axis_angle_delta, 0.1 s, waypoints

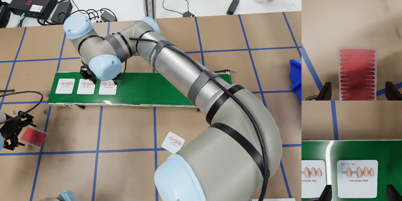R 574 193 111, 0 0 -100, -7 -100 0, 83. L 382 524 39, 0 -1 -100, 93 -37 0, 79. Camera 173 -22 811, 41 4 -91, -2 -100 -5

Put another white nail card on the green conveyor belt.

right position: -0.1 0.0 0.0; rotation: -0.13 0.20 -0.97 0.3; gripper: 8.3
left position: 0.1 0.1 0.4; rotation: 0.62 -0.60 -0.51 0.3; gripper: 7.9
